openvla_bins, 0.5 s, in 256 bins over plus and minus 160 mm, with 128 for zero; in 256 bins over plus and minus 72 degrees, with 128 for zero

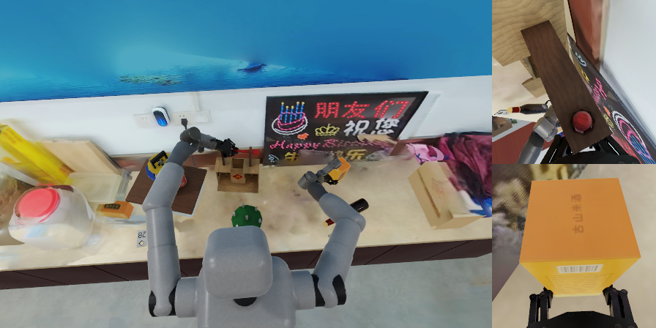R 472 68 1379, 70 -4 71, 53 70 -48, 62. L -48 -63 1210, 71 19 68, 6 -97 22, 14. Camera 1249, -2 -55 -83

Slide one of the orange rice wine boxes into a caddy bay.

126 119 116 128 127 127 75 128 128 128 128 128 128 0
